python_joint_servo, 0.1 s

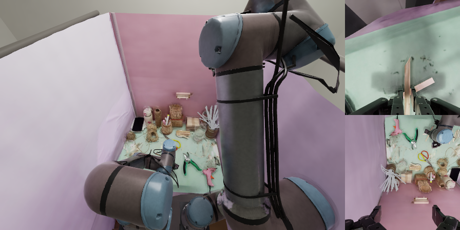R joints -73 -77 -48 -120 81 18, 370 -237 720, 46 -2 -89, 3 100 -1, 88. L joints -100 -89 -146 -35 90 12, 287 -18 15, 0 0 -100, 37 93 0, 16. Camera -127 -34 987, 70 0 -71, 2 -100 1
right.servo_j([-1.266, -1.343, -0.831, -2.090, 1.414, 0.306])
right.gripper.move(0.088)
left.servo_j([-1.750, -1.552, -2.549, -0.619, 1.574, 0.214])
left.gripper.move(0.016)

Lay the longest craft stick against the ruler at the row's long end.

left.servo_j([-1.750, -1.552, -2.549, -0.618, 1.574, 0.214])
left.gripper.move(0.000)
